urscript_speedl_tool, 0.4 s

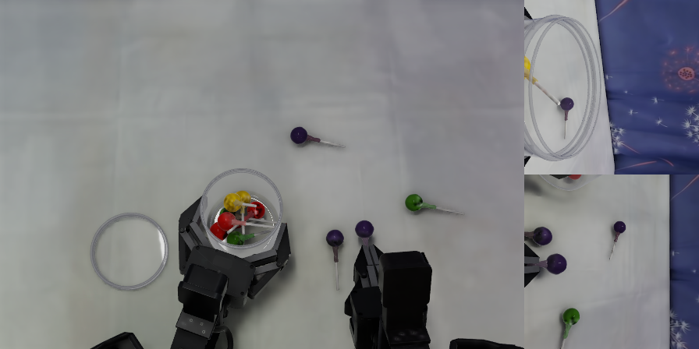R 134 809 133, -7 64 76, 100 0 8, 2. L -20 811 201, 32 18 93, 94 0 -33, 99. Camera 862, 0 96 29, 100 0 0

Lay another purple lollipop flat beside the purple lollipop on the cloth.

speedl(in_tool([-0.052, 0.005, 0.035, -0.03, 0.01, 0.03]), a=5) # right
rq_move(255) # right
speedl(in_tool([0.000, 0.000, 0.000, 0.00, 0.00, 0.00]), a=5) # left
rq_move(65) # left
